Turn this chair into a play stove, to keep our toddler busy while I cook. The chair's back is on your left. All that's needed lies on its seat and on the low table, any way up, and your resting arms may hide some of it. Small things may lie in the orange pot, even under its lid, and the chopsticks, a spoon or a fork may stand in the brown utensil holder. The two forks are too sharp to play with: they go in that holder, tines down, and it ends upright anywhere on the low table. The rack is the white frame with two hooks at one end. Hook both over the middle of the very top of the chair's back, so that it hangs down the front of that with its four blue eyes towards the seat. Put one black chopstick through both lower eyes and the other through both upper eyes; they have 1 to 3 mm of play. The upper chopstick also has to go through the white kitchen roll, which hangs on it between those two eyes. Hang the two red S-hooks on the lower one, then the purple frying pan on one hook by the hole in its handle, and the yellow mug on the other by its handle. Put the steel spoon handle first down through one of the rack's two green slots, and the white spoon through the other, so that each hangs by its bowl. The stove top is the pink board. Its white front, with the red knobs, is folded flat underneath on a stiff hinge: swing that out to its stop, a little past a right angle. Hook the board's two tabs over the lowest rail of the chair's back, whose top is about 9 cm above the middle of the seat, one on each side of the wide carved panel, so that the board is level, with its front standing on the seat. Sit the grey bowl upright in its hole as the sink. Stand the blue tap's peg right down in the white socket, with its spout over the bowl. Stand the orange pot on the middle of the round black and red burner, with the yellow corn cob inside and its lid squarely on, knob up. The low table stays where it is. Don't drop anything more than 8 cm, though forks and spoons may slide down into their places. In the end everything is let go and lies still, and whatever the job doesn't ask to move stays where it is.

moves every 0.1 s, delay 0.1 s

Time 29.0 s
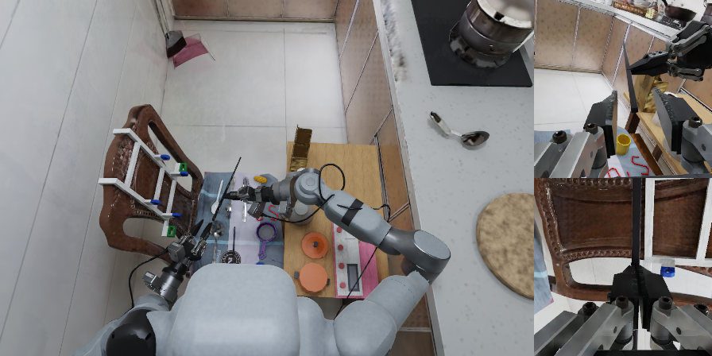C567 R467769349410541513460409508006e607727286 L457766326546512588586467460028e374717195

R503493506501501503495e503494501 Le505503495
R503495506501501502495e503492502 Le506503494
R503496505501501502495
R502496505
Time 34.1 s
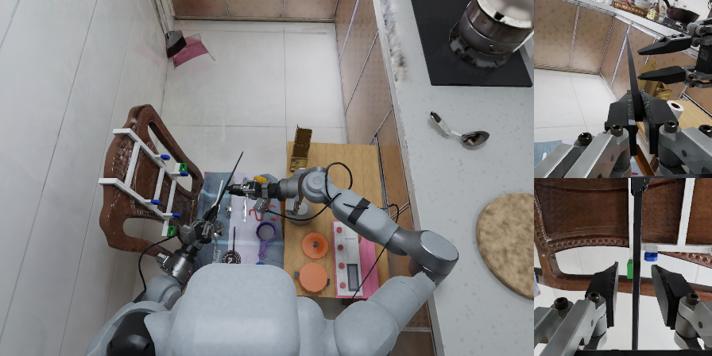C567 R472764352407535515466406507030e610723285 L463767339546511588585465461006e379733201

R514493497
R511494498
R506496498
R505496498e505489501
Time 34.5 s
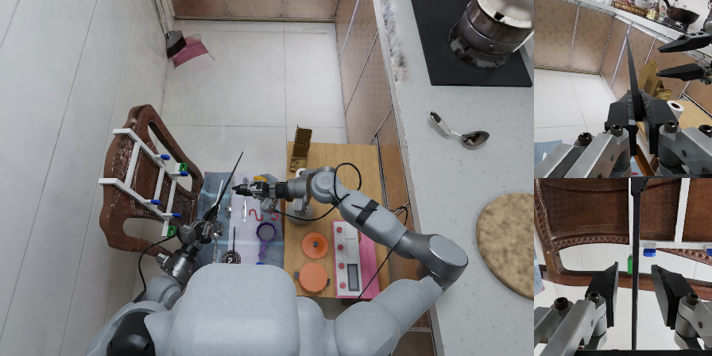C567 R477762352407535515466406507030e613721282 L463767339546511588585465461006e379733201

R505496498e505488501
R507498499
R506499498
R506499497
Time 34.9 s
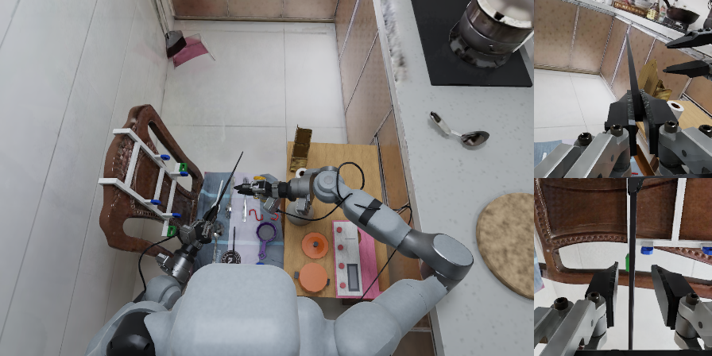C567 R479761352407534515466406506030e615718281 L463767339546511588585465461006e379733201

R505498497
R503498498
R501499499e502492502
Re501493502
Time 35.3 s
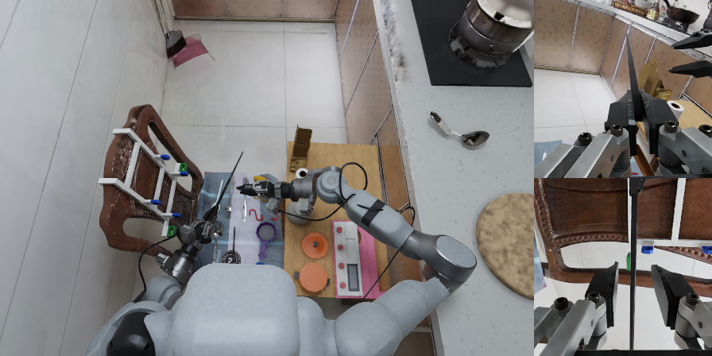C567 R481760351407534515466406507030e616717280 L463767339546511588585465461006e379733201

hold
hold
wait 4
R498498499496502500500 L495500490501499504495
R495497499492503499500 L491501480501497508495
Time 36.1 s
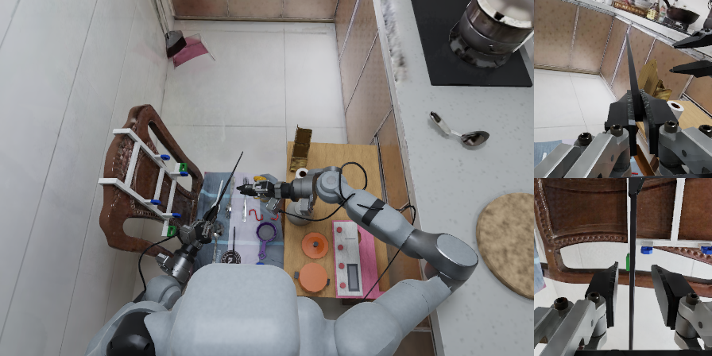C567 R481760351407535515466406508030e616715281 L463767339545511588585466461006e379732200

R492495498490504498500 L487503471501496511495
R490494498489505498500 L486502467502496512495
R490494496490504499500 L487502470501496511495
R490494497490504498500 L486502469501495511495
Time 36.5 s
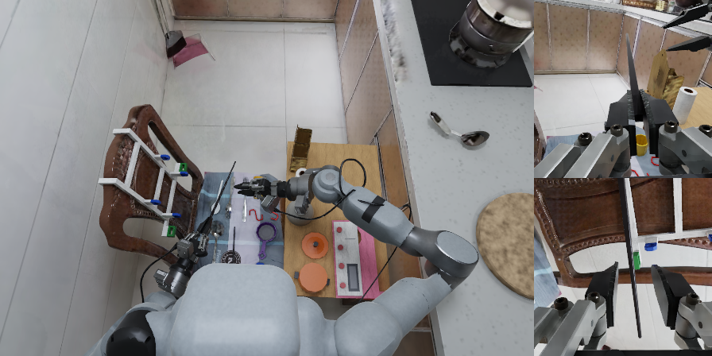C567 R478759351409539516465409524030e616714283 L458768328538515591592482464006e379722192

R490494497489505498500 L485501467501495512495
R490493497491504499500 L486504470500496511495
R491495497490504498500 L486503470501496511495
R490494498489505498500 L484502468502495512495
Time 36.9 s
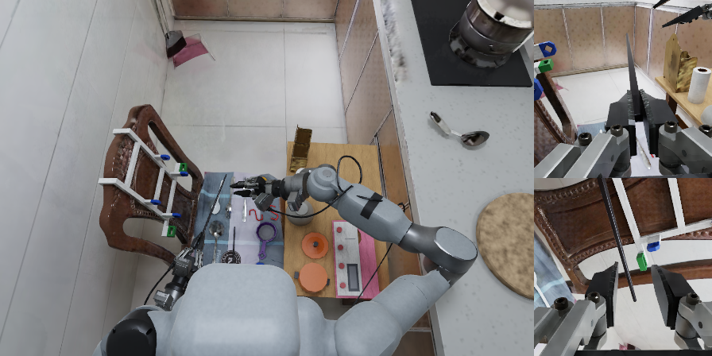C567 R475757350412544517465416541030e614712285 L453768316530519594595498470006e382710183

R490493497490504499500 L485504470501495511495
R490494497490504499500 L485504470500495511495
R490493499489505498500 L484504467501495513495
R490492499491504498500 L485505469501495511495
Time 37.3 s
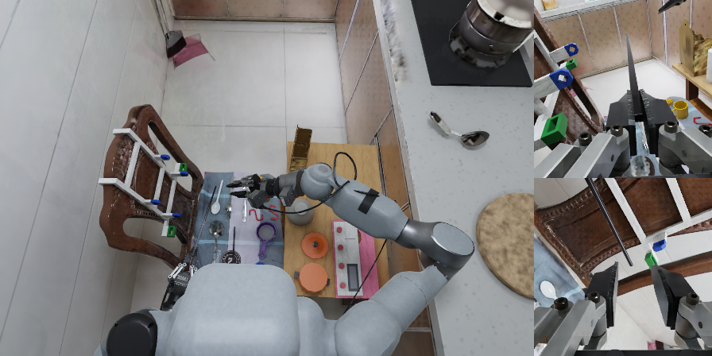C567 R472756350414549516467425557030e612711289 L448767304521520596596516476006e389699174

R490492499491504499500 L484506469500495511495
R490493498489505498500e491505509 L483505467501495513495e519473486
R491493498490504498500e491505508 L484505469500495512495e515477490
R490491499490505499500 L486506468500495511495
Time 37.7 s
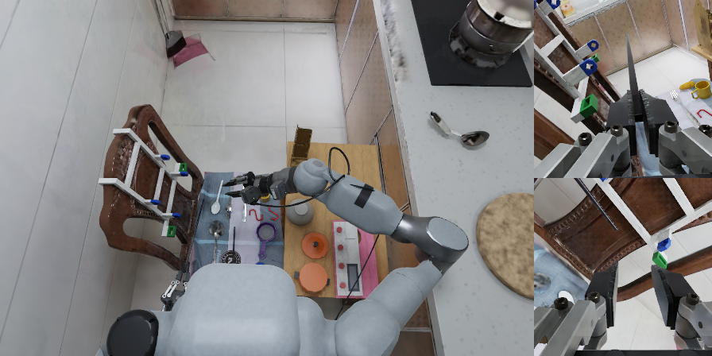C567 R469753349417555514469435570030e610711292 L441768292511519598593533483006e398689167

R490493499489506499500 L485505466501495512495
R491492500490504499500 L485506468500495511495
R492493500490504499500 L483506472500496511495e505487499
R492494502491505499500 L483504475501496510495e496491503
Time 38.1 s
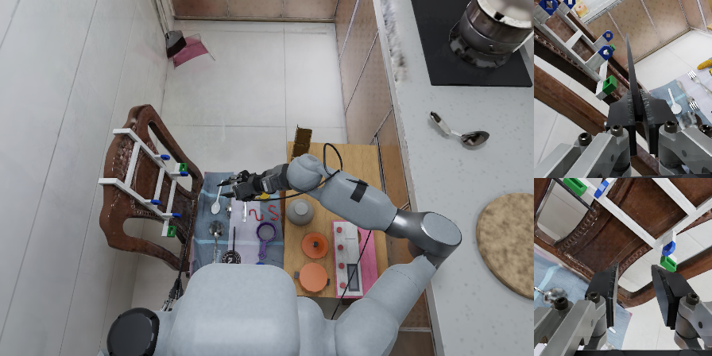C567 R466751348419558510473448581030e606711296 L436768281501518598587548490006e406682163

R492494500492504499500 L487505478500497509495
R494495500494503499500 L491505483500498506495
R495495501494503499500 L490503493500499503495e490499505
R494495501493503499500 L489502501e480501510
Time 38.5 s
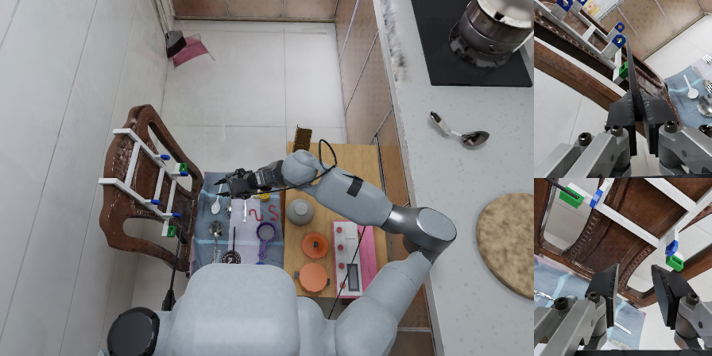C567 R464750348421561508477458588030e604711299 L431769274495517599582557494006e406679164

R494495501494503499500 L491501504
R495496502496503499500 L493500504
R496497501496502500500 L493500503
R496496501496502500500 L494500503e485501508
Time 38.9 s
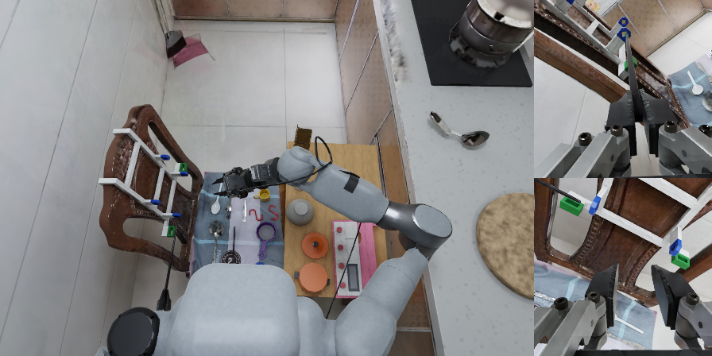C567 R462749347423563506480466592030e601710301 L427769274495517598582557494006e400680166

R498498502 L497500502e484501509
R496496500497501500500
R495496500494503499500
R495495501495503499500
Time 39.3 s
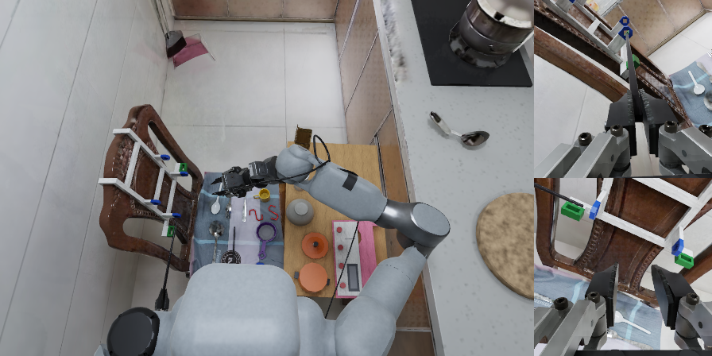C567 R461749347423564505482472594030e600710302 L426769275496517598582557494006e396680168

R496496501
R498498502 Le494501504
R499499501 Le494501504
hold
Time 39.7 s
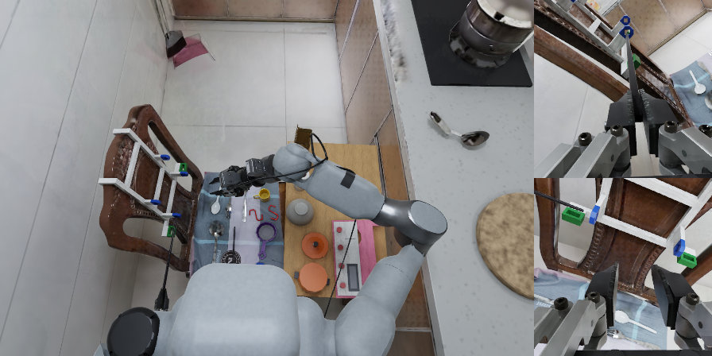C567 R460748347424565504484475595030e599710303 L426769275495517598582558494006e395680169

hold
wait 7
L499500504
L499500508
L501499511
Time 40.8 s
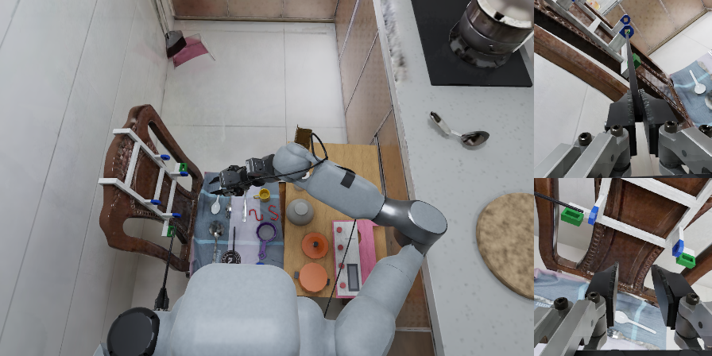C567 R460748347424565504484475595030e599710303 L426769276495517598582557494006e394681170

L501499511
L501499512e491507506
L501499514e490508506
L503499518
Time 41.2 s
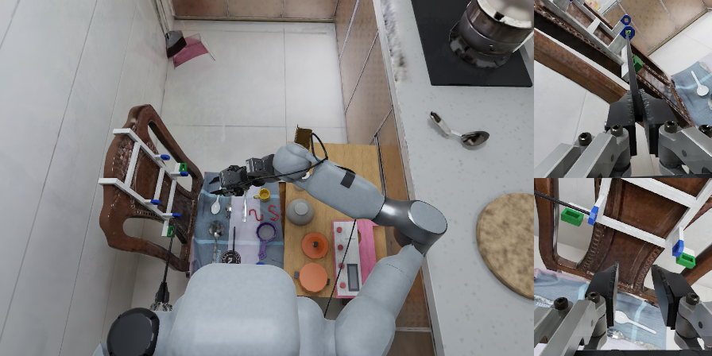C567 R460748347424565504484475595030e599710303 L426769280495517598582558494006e392683171

L503499521
L503499523
L503498524
L502498524
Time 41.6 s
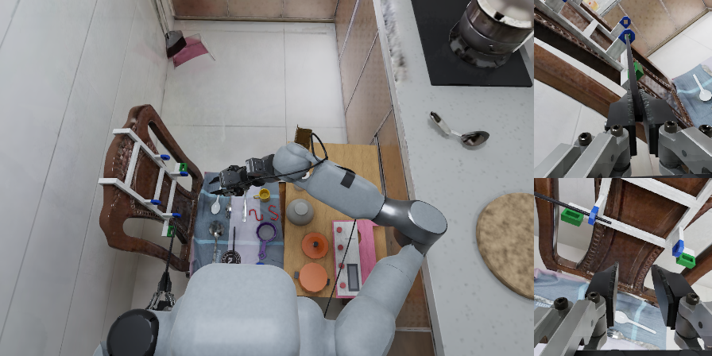C567 R460748347424565504484475595030e599710303 L427770288495518598582557494006e391688172

L502498523
L503498523
L503498524
L502498524
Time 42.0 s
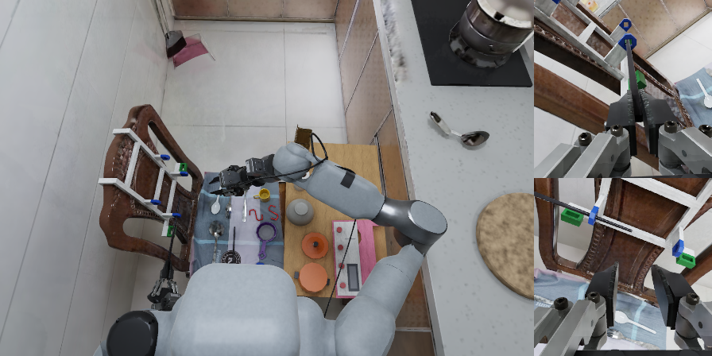C567 R460748347424565504484475595030e599710303 L427770297495518598582557494006e390694173

L502498523
L502498514
L502498513e495510506
L501500513e495511506
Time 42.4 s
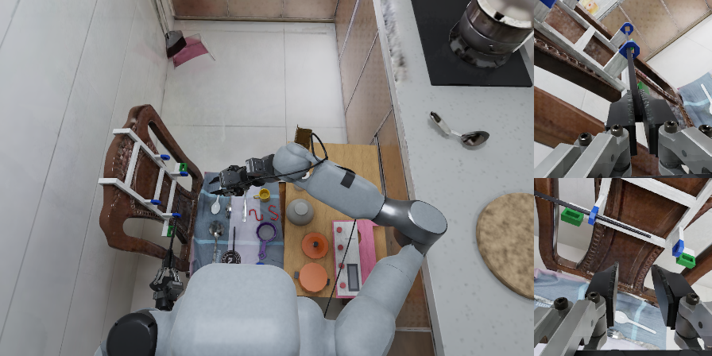C567 R460748347424565504484475595030e599710303 L428769305495517598582557494006e389700174

L502498514
L502499509
L501499508
L501500507
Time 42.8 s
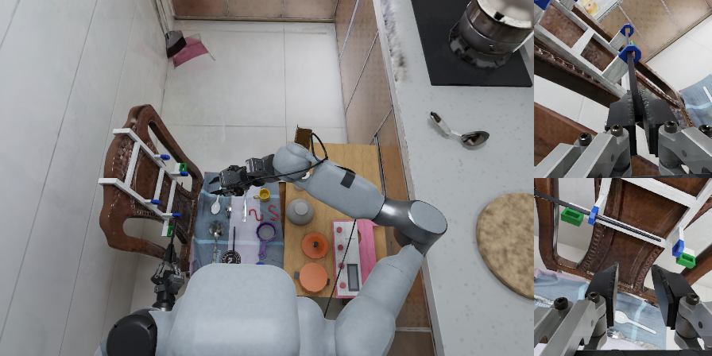C567 R460748347424565504484475595030e599710303 L428769309495517598582557494006e388704176

L501499508
L501499508
L501499508
L501499506
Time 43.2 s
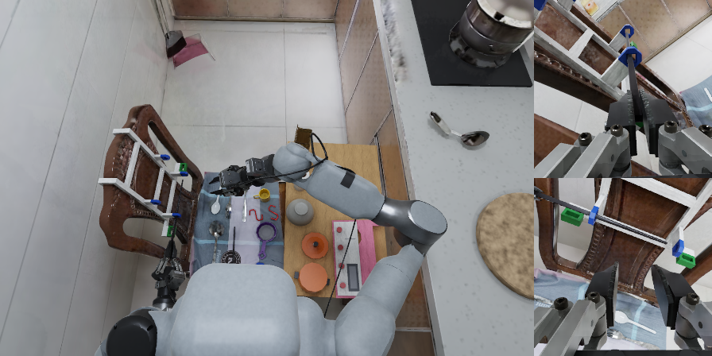C567 R460748347424565504484475595030e599710303 L428769312495517598582557494006e388706176

L501500503
hold
hold
hold
